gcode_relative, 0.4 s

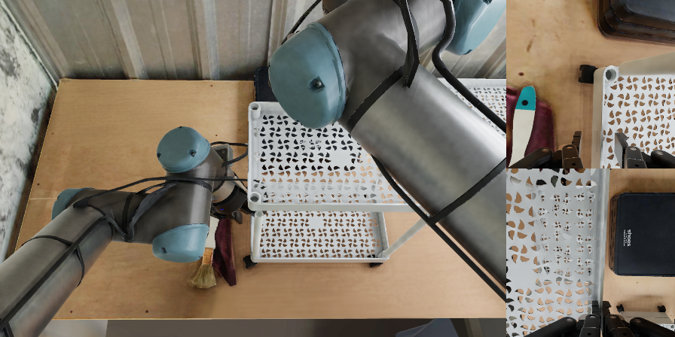R 507 -144 346, 0 -27 -96, 100 -2 0, 4. L 428 34 60, -1 -34 -94, -3 -94 34, 40. Camera 120 52 878, 46 -3 -89, -3 -100 2

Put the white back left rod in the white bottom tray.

T1 G91 G1 X0.0 Y0.0 Z0.0 A0.0 B0.0 C0.0 S0.0
T2 G91 G1 X2.5 Y8.9 Z20.5 A-1.6 B-3.1 C-2.9 S39.3
